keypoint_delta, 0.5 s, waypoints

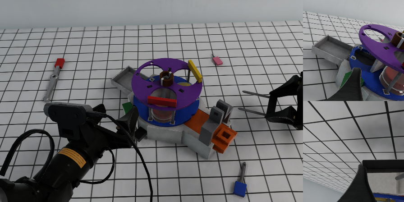R 283 513 405, -58 73 37, -36 18 -92, 62. L -77 428 326, 41 20 89, 89 -30 -35, 73. Camera 581, -2 77 63, 100 2 0

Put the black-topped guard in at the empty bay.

R458410525468497456526503533 L500500500504499499496502502
